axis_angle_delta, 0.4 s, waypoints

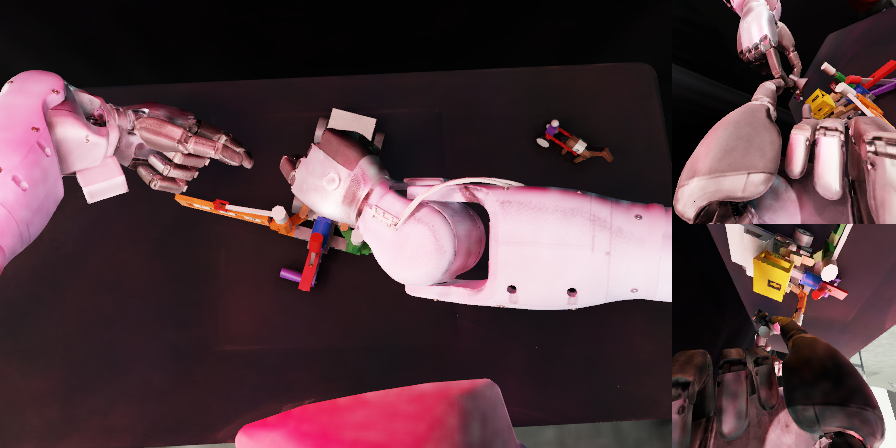R 453 20 238, 46 4 -89, -71 -58 -39, 15, tips -48 -77 197, -45 -99 196, -28 -75 101, -8 -76 93, 11 -84 84. L 474 119 251, -55 -84 -3, 23 -11 -97, 46, tips -52 67 197, -50 124 197, -28 79 97, -7 80 91, 12 87 82. Camera 240 24 946, 20 -2 -98, -11 -99 0

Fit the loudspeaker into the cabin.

right position: 0.3 -0.5 -0.6; rotation: 0.78 0.38 -0.50 16.9; gripper: 0.0; thumb: 0.0 0.0 0.0
left position: 0.0 0.0 0.0; rotation: 0.56 -0.59 0.59 0.1; gripper: 4.9; thumb: 0.0 0.0 0.0; index: 0.0 0.0 0.0; middle: 0.0 0.0 0.0; ring: 0.0 0.0 0.0
